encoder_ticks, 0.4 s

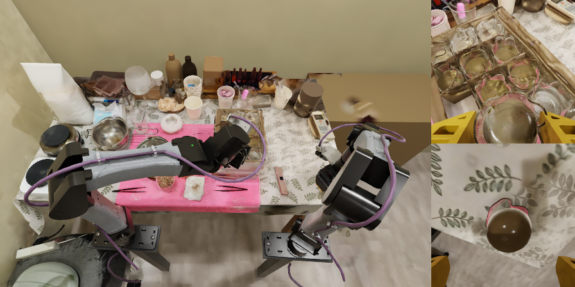R joints -32 88 56 -60 0 -62, 202 -398 73, -3 2 -100, 49 -87 -3, 78. L joints -65 86 65 -22 -28 -21, 246 -70 211, 70 -39 -60, -50 -86 -3, 45. Camera -171 -28 840, 55 3 -84, 5 -100 0
1684,3044,2680,1364,2046,1344,78,1312,3027,2792,1795,1732,1804,45

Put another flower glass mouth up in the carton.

1687,3071,2633,1456,2046,1347,78,1309,3042,2734,1880,1731,1799,0
